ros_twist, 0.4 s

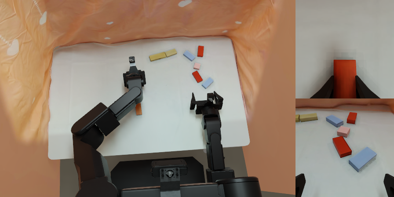R 437 -228 55, 93 0 -37, 0 -100 1, 99. L 571 97 24, 57 4 -82, 7 -100 0, 26. Camera 79 51 1198, 30 -1 -95, -7 -100 -1

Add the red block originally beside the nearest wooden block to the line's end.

right_twist: {linear: {x: 0.000, y: 0.000, z: 0.000}, angular: {x: 0.00, y: 0.00, z: 0.00}}
right_gripper: {position: 0.099}
left_twist: {linear: {x: -0.019, y: -0.003, z: -0.005}, angular: {x: 0.00, y: 0.00, z: 0.00}}
left_gripper: {position: 0.016}
